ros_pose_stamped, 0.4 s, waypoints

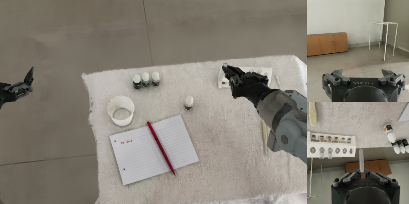R 506 -330 118, 78 36 -51, -32 93 18, 11. L 538 212 96, 95 -16 -27, -17 -99 -2, 102. Camera 12 -143 957, 43 0 -90, -1 -100 0
right_pose: {position: {x: 0.5057, y: -0.3297, z: 0.1183}, orientation: {x: -0.097, y: 0.863, z: 0.158, w: 0.469}}
right_gripper: {position: 0.0107}
left_pose: {position: {x: 0.5384, y: 0.2119, z: 0.0956}, orientation: {x: 0.793, y: -0.075, z: 0.603, w: 0.043}}
left_gripper: {position: 0.1018}

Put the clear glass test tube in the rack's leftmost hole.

right_pose: {position: {x: 0.5250, y: -0.3431, z: 0.1239}, orientation: {x: -0.170, y: 0.807, z: 0.123, w: 0.552}}
right_gripper: {position: 0.0000}
